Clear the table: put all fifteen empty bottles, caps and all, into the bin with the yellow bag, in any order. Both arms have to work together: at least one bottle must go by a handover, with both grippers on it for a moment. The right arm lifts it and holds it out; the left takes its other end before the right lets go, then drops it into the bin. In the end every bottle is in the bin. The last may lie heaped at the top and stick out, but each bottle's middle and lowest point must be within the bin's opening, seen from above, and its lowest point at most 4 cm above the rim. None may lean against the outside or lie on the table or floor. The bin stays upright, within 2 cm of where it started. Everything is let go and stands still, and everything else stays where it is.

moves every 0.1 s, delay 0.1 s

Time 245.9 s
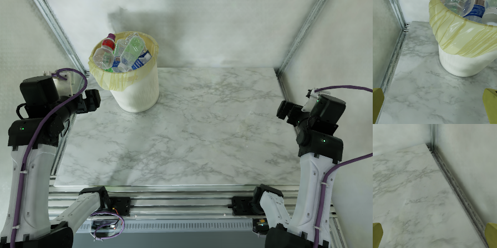C560 R596641347531554578593500464093 L407631352490553584599500512092

hold
hold
hold
hold
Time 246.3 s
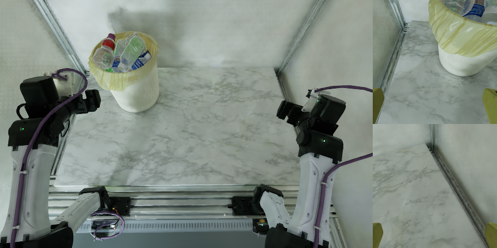C560 R596641347531554578593500464093 L407631352490553584599500512092

hold
hold
hold
hold
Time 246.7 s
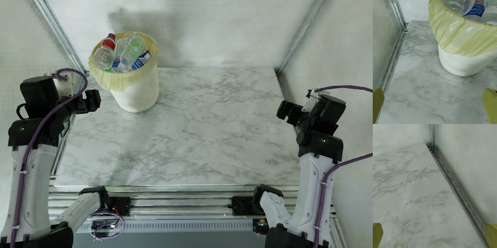C560 R596641347531554578593500464093 L407631352490553584599500512092

hold
hold
hold
hold
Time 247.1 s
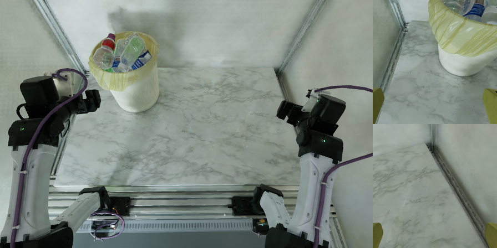C560 R596641347531554578593500464093 L407631352490553584599500512092

done
